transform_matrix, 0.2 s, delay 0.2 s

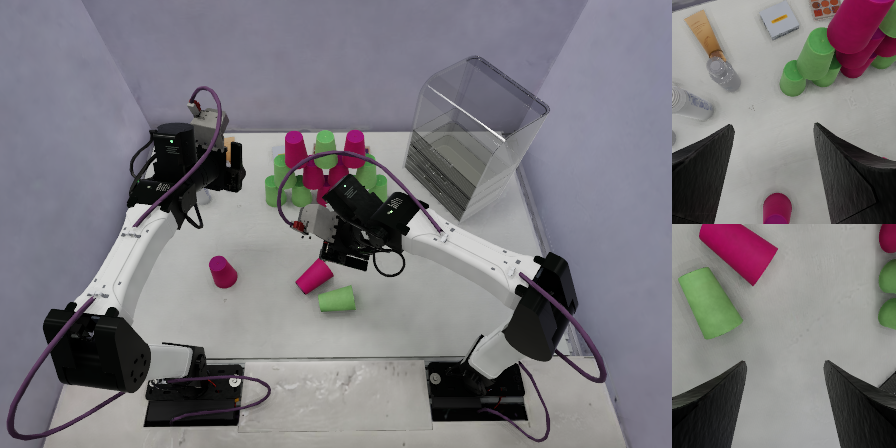R 243 -37 186, 32 36 -88, 95 -20 26, 62. L 396 231 267, 84 -25 -49, -28 -96 0, 66. Camera -168 1 946, 53 -1 -85, -1 -100 0
right matrix: 0.080 0.946 0.315 0.243 0.910 -0.198 0.364 -0.037 0.406 0.258 -0.877 0.186; gripper: 0.062
left matrix: 0.468 -0.279 0.838 0.396 -0.132 -0.960 -0.245 0.231 0.874 0.004 -0.487 0.267; gripper: 0.066

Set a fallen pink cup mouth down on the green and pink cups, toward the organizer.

right matrix: -0.143 0.971 0.191 0.240 0.948 0.080 0.307 -0.009 0.283 0.225 -0.932 0.171
left matrix: 0.485 -0.297 0.823 0.347 -0.154 -0.955 -0.254 0.263 0.861 -0.003 -0.508 0.240
